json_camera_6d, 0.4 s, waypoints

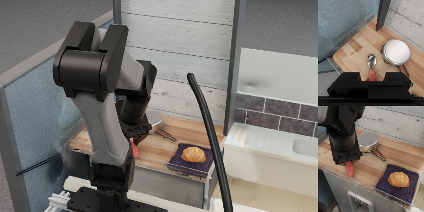R -74 103 1112, -21 46 86, 93 -17 32, 19. Camera 647, 0 -87 -49
{"arm": {"position": [-0.074, 0.103, 1.112], "rotation": [-0.299, -0.869, 0.395, 0.931, -0.175, 0.321], "gripper": 0.019}}

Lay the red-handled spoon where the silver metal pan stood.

{"arm": {"position": [-0.073, 0.102, 1.112], "rotation": [-0.300, -0.865, 0.402, 0.932, -0.175, 0.318], "gripper": 0.038}}
